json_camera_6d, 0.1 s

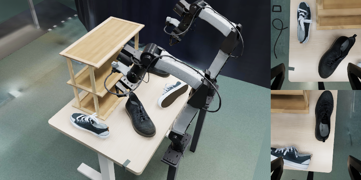R 227 -297 1438, -39 54 74, 44 -60 67, 98. L -46 -8 1093, -40 49 77, 51 -58 64, 98. Camera 1048, 0 -74 -67
{"right": {"position": [0.227, -0.297, 1.438], "rotation": [-0.812, -0.584, 0.001, 0.435, -0.604, 0.668], "gripper": 0.098}, "left": {"position": [-0.046, -0.008, 1.093], "rotation": [-0.761, -0.649, 0.016, 0.507, -0.579, 0.638], "gripper": 0.098}}

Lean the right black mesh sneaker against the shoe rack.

{"right": {"position": [0.210, -0.276, 1.423], "rotation": [-0.874, -0.462, -0.151, 0.249, -0.693, 0.676], "gripper": 0.098}, "left": {"position": [-0.046, -0.008, 1.093], "rotation": [-0.761, -0.649, 0.016, 0.507, -0.579, 0.638], "gripper": 0.098}}
